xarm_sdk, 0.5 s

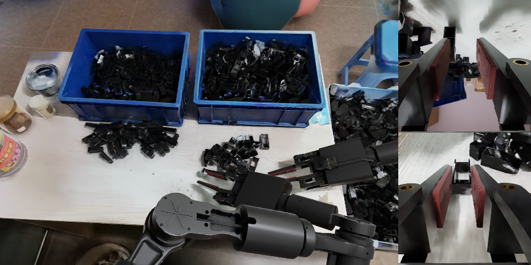R 465 52 26, -10 86 -50, 99 12 -1, 18. L 453 234 38, 36 76 -54, -90 43 -2, 27. Camera 244 209 754, 43 6 -90, 5 -100 -5
right.set_servo_cartesian([464.8, 51.6, 26.0, -179.4, -60.0, 96.3])
right.set_gripper_position(182)
left.set_servo_cartesian([453.3, 234.2, 37.9, -178.4, 57.0, -113.8])
left.set_gripper_position(268)

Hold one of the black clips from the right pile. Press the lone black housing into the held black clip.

right.set_servo_cartesian([463.1, 53.3, 23.7, -179.7, -60.0, 96.6])
right.set_gripper_position(0)
left.set_servo_cartesian([435.5, 257.4, 53.0, -179.6, 27.9, -115.0])
left.set_gripper_position(282)
